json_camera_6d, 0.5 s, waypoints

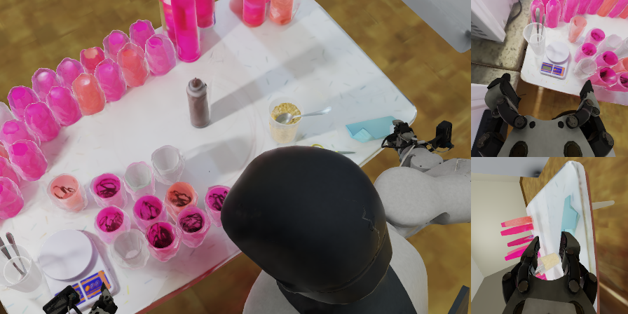R 452 -80 1669, -6 -53 85, 15 83 53, 40. L -341 326 1297, -56 -26 78, 71 -63 30, 121. Camera 1573, 0 -46 -89
{"right": {"position": [0.452, -0.080, 1.669], "rotation": [0.987, -0.158, -0.023, 0.146, 0.835, 0.531], "gripper": 0.040}, "left": {"position": [-0.341, 0.326, 1.297], "rotation": [-0.418, -0.729, -0.542, 0.713, -0.633, 0.302], "gripper": 0.121}}

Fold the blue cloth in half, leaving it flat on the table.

{"done": true}
